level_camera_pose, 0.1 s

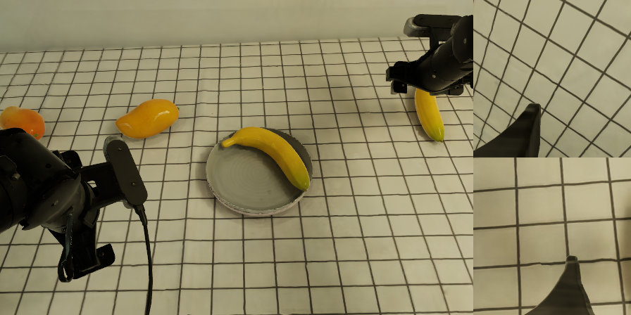R 309 502 552, -1 85 52, 100 4 -6, 64. L -221 456 263, -18 92 36, 39 40 -83, 99. Camera 579, -3 78 62, 100 4 0
R577626388499585552600504494064 L445614316482592536539540417099

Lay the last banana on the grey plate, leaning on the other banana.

R584626389504585552599503488064 L445614316482592536539540417100
